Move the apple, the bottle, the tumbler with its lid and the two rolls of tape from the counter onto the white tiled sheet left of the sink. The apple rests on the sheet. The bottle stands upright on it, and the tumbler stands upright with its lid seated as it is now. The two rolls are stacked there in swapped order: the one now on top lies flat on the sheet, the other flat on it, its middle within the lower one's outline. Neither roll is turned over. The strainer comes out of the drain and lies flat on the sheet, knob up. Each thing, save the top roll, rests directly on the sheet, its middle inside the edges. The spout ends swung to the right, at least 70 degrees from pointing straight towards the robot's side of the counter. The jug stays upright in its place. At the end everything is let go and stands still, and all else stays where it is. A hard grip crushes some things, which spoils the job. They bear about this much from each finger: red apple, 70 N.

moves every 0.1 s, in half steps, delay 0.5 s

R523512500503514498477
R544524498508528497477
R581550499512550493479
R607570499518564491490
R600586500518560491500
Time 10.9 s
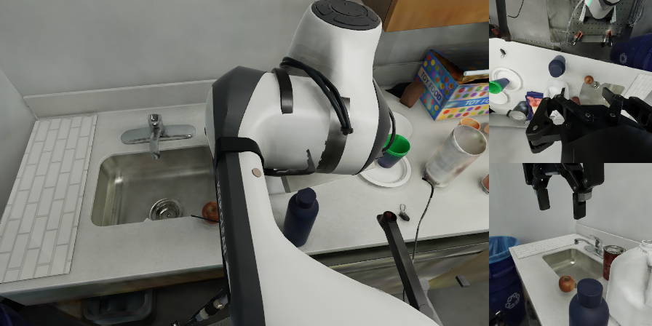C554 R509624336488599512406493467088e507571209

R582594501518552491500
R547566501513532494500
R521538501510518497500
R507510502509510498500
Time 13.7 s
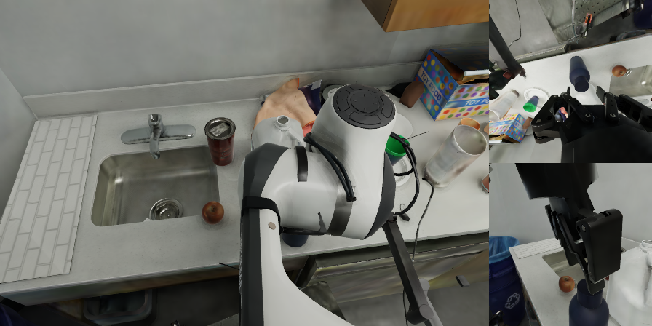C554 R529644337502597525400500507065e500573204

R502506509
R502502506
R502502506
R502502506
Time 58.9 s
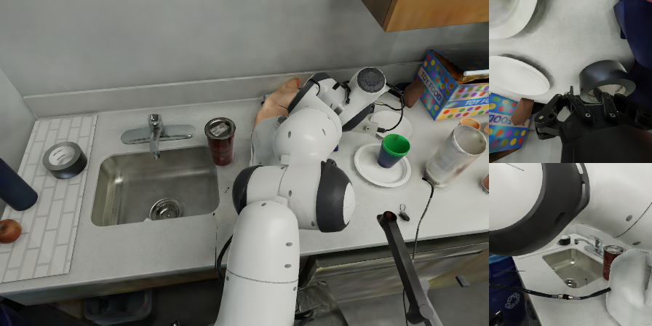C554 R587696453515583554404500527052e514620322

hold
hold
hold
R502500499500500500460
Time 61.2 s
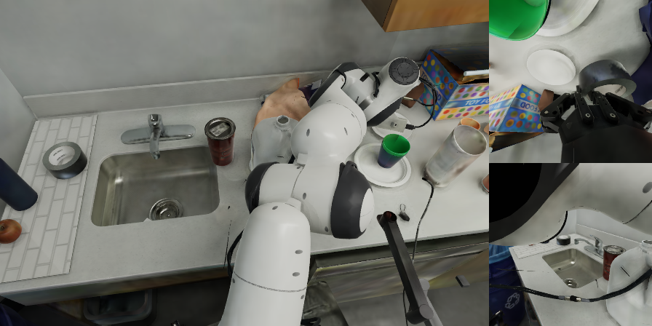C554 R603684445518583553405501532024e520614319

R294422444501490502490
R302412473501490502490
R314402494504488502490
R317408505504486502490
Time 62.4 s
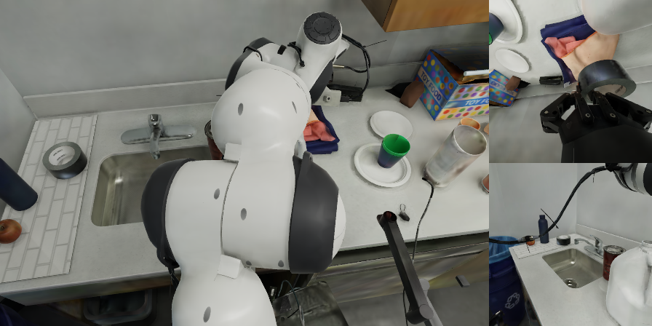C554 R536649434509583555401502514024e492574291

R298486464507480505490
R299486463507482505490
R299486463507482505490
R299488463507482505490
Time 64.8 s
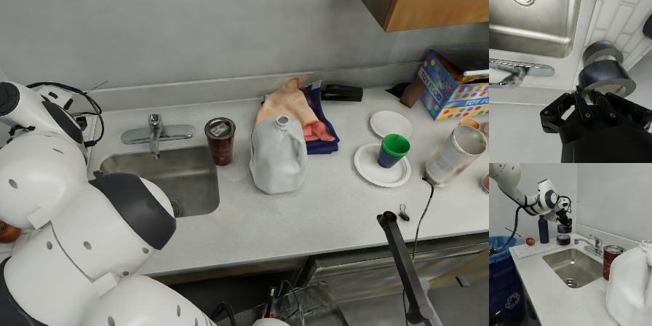C554 R366672408485584552404500472024e446589286

R487496503504498505490
R488496502504496505490
R488496502504496505490
R487496500504496505490
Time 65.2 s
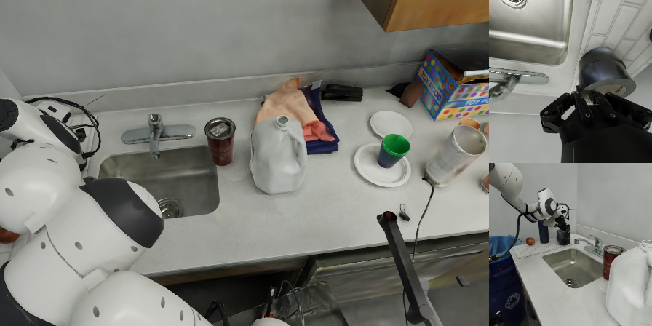C554 R363682408487585551404502473024e442594287

R487496500504496505490
R487496500504496505490
R487496500504496505490
R487496500504496505490
R487496500504496505490
R489494499
R492494496
R496494495
R498494494
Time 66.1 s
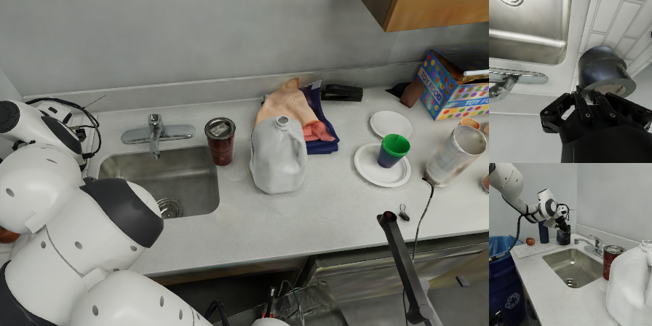C554 R363682409486584552404501473024e442595288

R498494494
R498494494
R498494494
R498494494
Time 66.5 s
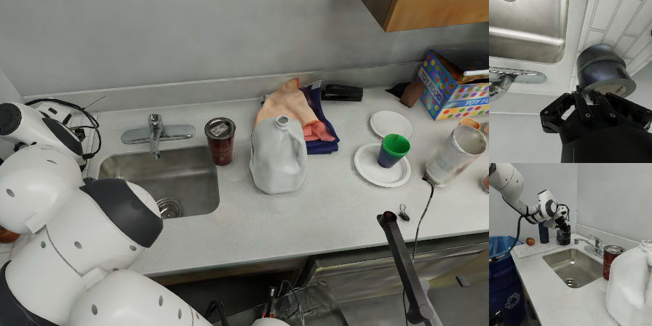C554 R361682409485583554404500472024e441596288

R498494494
R498496494
R501496494
R501496494
R503496495
R503496495
R503496495499500498540
R503496495499500498540
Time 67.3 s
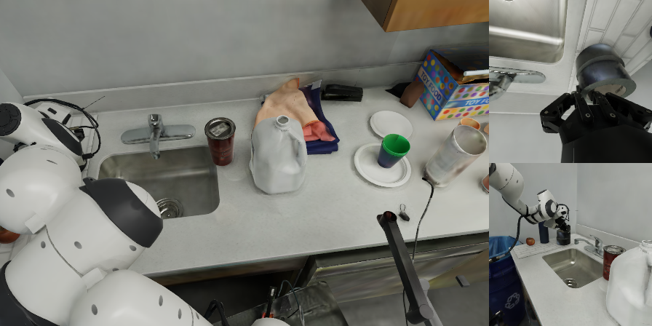C554 R361682409484583554404500472024e441596288

R503496495499500498540
R505496493499500498540
R509480480499500498540
R514462466499500498536
R531440449497494492527
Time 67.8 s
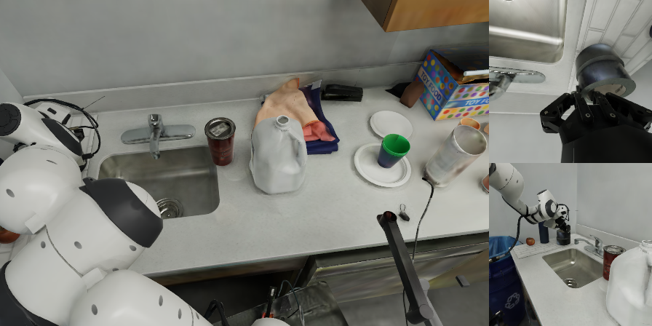C554 R361682409484583554404500472029e441596288

R551424436493490488517
R590430433489476473508
R620442433484464461500
R650464432482450448500
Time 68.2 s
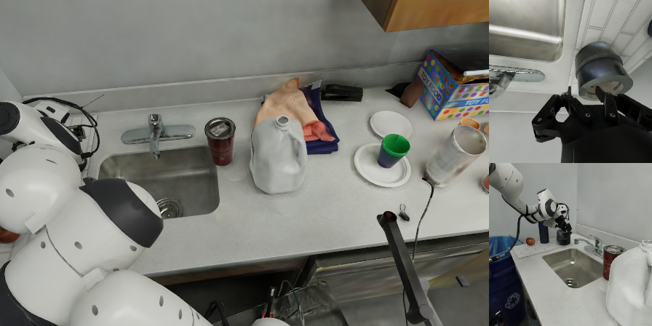C554 R360680409483582554404499472066e442594287

R667480431479440438500
R674492430479436432500
R674496430480432429500
R670498428481432428500
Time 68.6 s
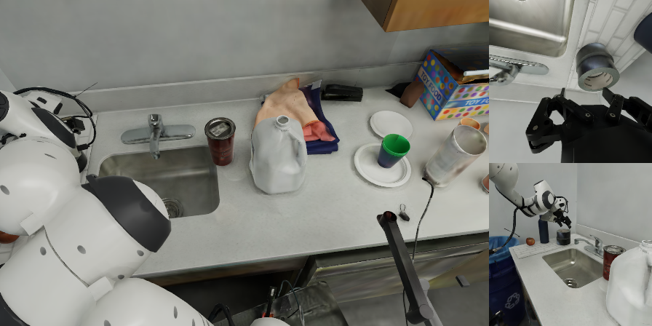C554 R364669405484583553407504465088e447587283

R669500430481432428500
R669500430484434428500
R672498430486434427500
R674498436490436426500
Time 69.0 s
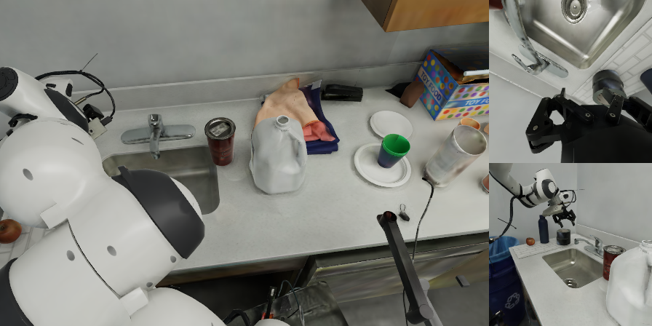C554 R386664399496589544425527439088e458577279

R676498439493436427500
R675502450496438427500
R674506459497438426500
R670516467500440426500
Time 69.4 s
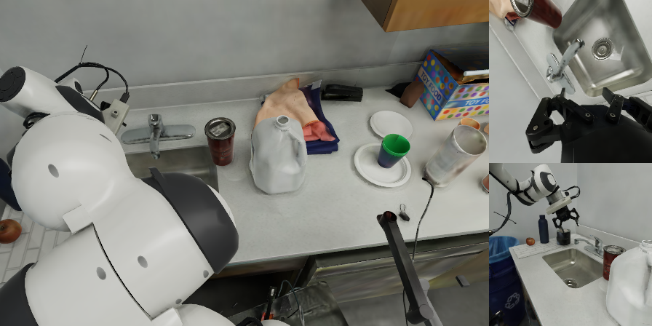C554 R410663393515590541464544418088e467571274

R664524472501440428500
R651536474502440429500
R638546477504438431500
R608558485503440433500
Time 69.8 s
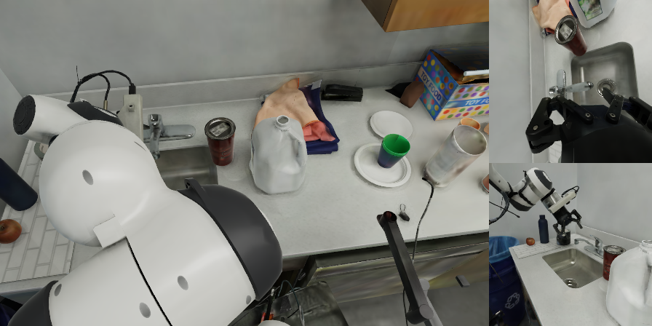C554 R433662388534580549511549413088e477566268

R585568494504444438500
R554576510506450444500
R534584527507454448500
R527584550506466457500
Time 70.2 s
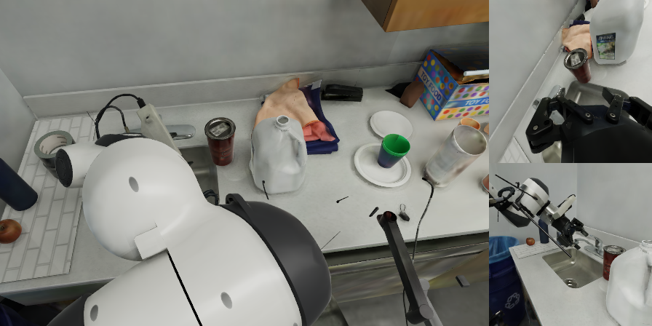C554 R456666387545561565555538426088e484563264

R528580570508476465500
R521552562508488478500
R515528552508496488500
R509506537506500495500
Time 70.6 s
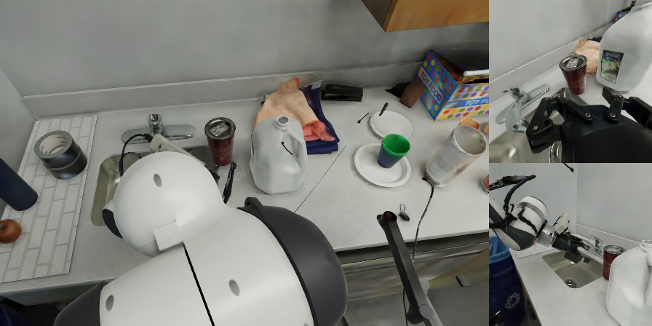C554 R468675386540544580585515449088e485564265

R508494527506502498500
R509488521507502499500
R511490517507502499500
R511492517506504501500
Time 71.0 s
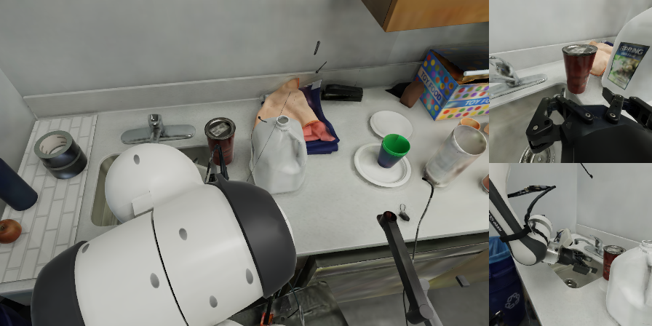C554 R471687391535537586593500462088e478567274

R512492516506504501500
R512492516506504501500
R511492514506504501500
R511492514506504501500
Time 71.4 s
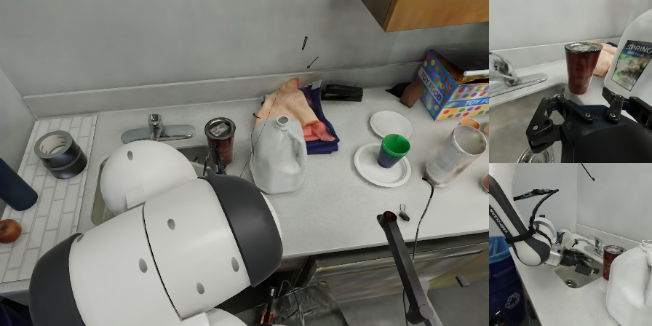C554 R471688393534537586593499463088e475569276

R511492514506504501500
R511492514506504501500
R511492514506504501500
R513494513504504499500
R509498508
R505500506
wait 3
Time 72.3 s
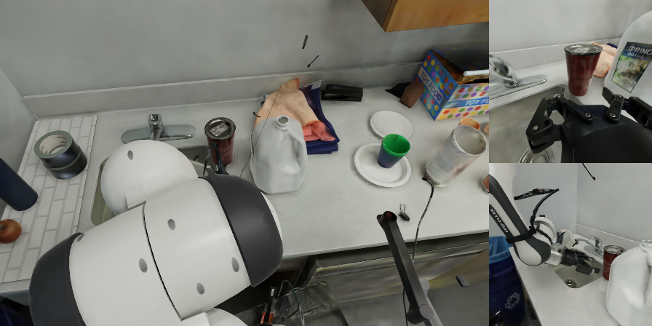C554 R471687394535536587593500463088e475569276

hold
hold
hold
hold
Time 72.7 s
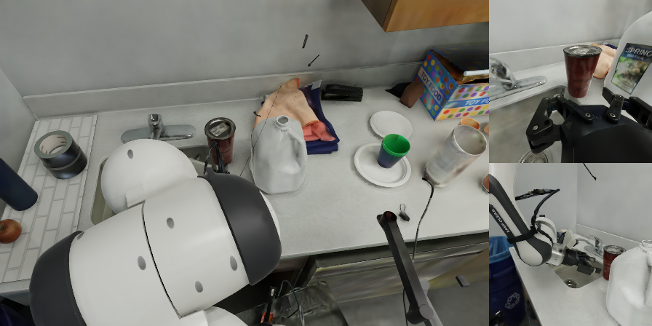C554 R472687395535535587593500462088e475569277

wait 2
R503506520
R510512541
R512516554
R513522558
R511528555
R511530550495496504500
R512530547495496504500
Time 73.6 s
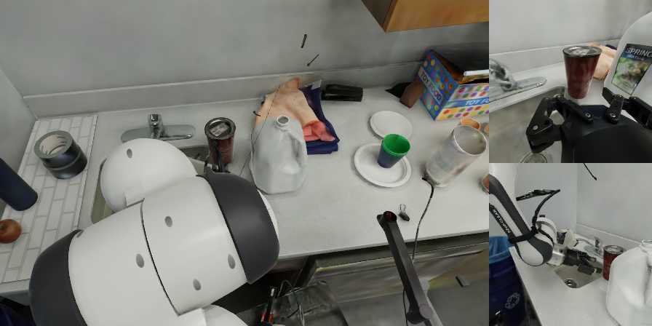C554 R472687397536534587592500462088e474570278

R512530544495496504500
R511528543494496502500
R508526539494496502500
R504520527494496502500
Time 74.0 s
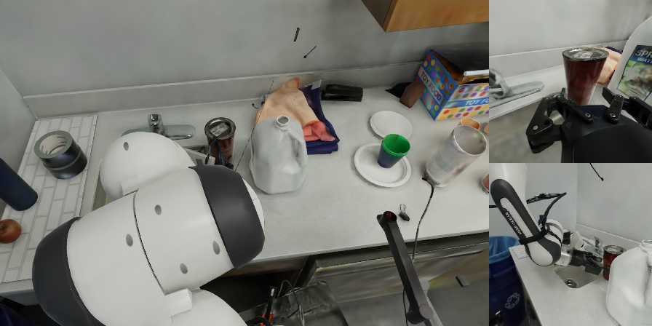C554 R475688403538532587592500460088e472572282

R501516517495496504500
R499514508494496505500
R497512502494496505500
R498510501492496503500
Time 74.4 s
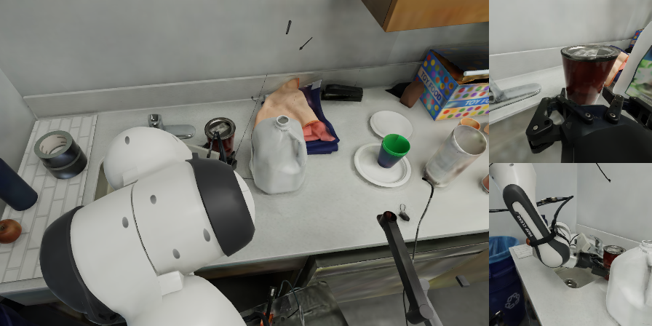C554 R477690410538531587592500460088e469576287

R498508501494496502500
R498508501494496502500
R498508501494496502500
R500508500494496502500
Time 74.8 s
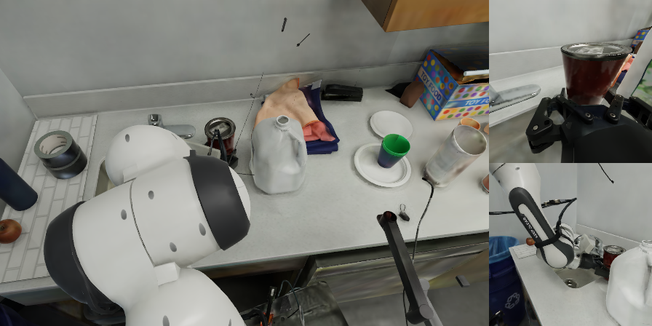C554 R478692413538531587592500461088e468578289

R500508500494496502500
R500506500494498502500
R500506500
R497504500
R499504498
R499506498
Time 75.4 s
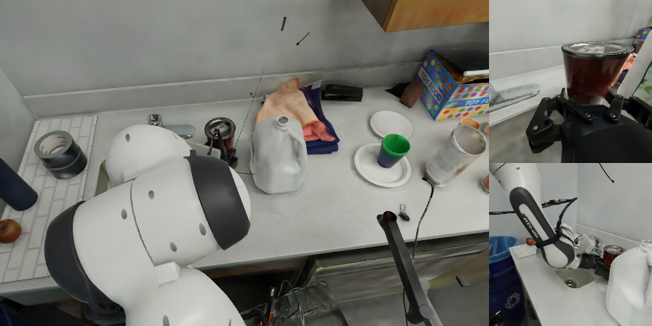C554 R478692413537532587592500461088e468578289

R499506498
R499506498
R500506500
R500506500
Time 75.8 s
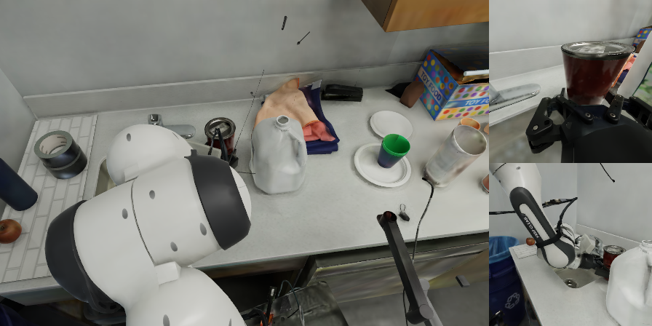C554 R478692413537532587592500461088e468578289

hold
hold
hold
hold
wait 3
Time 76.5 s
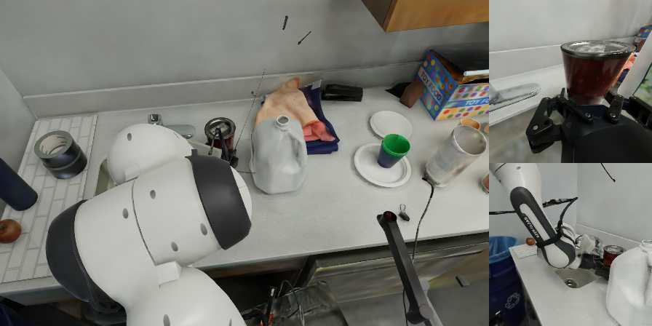C554 R478693413536533587592500461088e469578290

hold
hold
R499498498500500500460
R499498498500500500460
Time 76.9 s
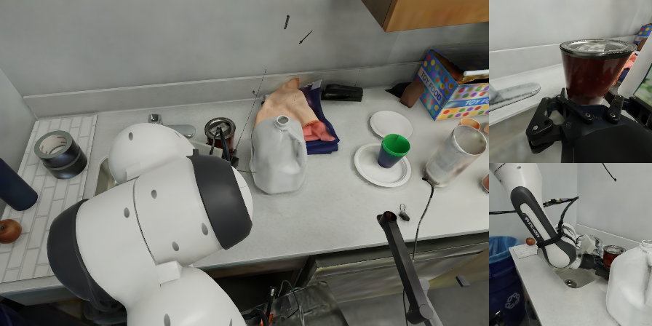C554 R478693413536534587592500462088e469578290

R499498498500500500460
R499498498501500502460
R499498498501500502460
R499496498501500502460
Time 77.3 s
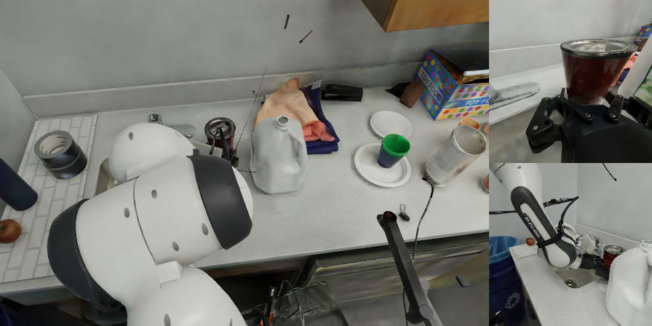C554 R478693413536534587592500462086e469578290

R498474497
R496452498498498501490
R481408492498494501490
R467366488500492503490
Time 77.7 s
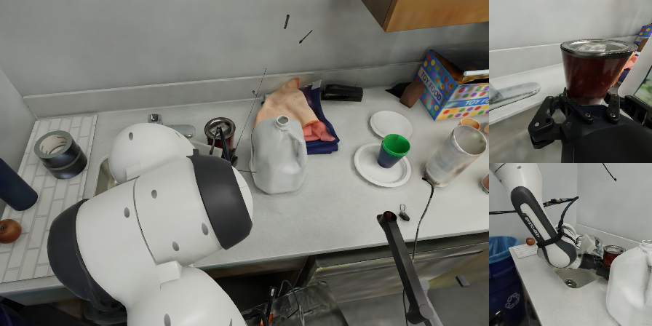C554 R478693413536534587592500462079e469578290

R443332476502490503490
R427316463502490503490
R405324448502486503490
R388340436502484503490
R374366429501484502490
